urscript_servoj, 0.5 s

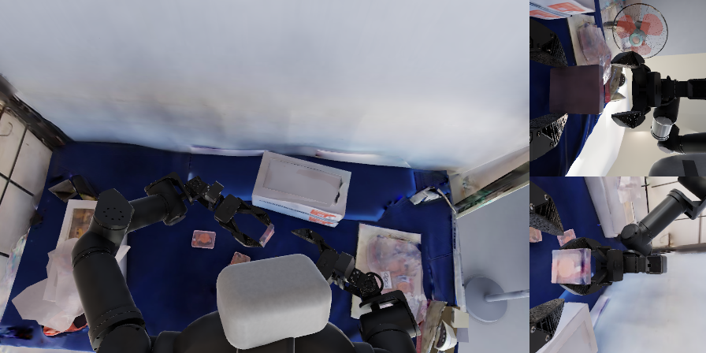R joints 39 -24 1 -144 -6 19 44, 286 -43 214, 48 83 -30, 87 -50 0, 79. L joints 109 144 59 -69 69 -44 -67, 314 8 165, -49 -85 -17, -87 50 0, 55. Camera 66 7 1240, 38 1 -93, 5 -100 1
servoj([0.6790, -0.4261, 0.0093, -2.5162, -0.1092, 0.3358, 0.7607]) # right
rq_move(37) # right
servoj([1.9107, 2.5070, 1.0379, -1.2081, 1.2051, -0.7696, -1.1725]) # left
rq_move(103) # left

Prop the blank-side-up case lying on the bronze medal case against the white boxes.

servoj([0.5900, -0.4120, 0.1087, -2.4906, -0.0649, 0.3910, 0.7258]) # right
rq_move(39) # right
servoj([1.9096, 2.5090, 1.0376, -1.2121, 1.2034, -0.7688, -1.1690]) # left
rq_move(215) # left
